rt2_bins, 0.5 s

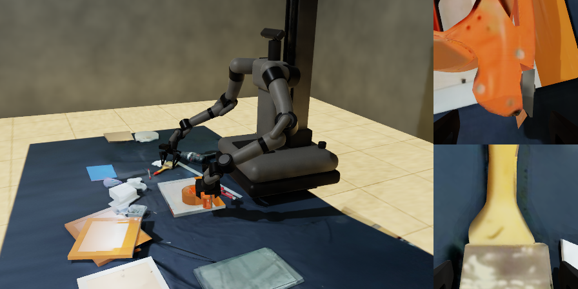R 440 -365 17, 35 33 -88, 68 -73 0, 72. L 391 203 85, -13 -48 -87, -97 25 1, 61. Camera 871 1637 880, -32 -88 -34, -94 34 0

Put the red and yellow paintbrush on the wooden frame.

0 128 128 126 128 128 128 51 129 133 138 128 128 128 80
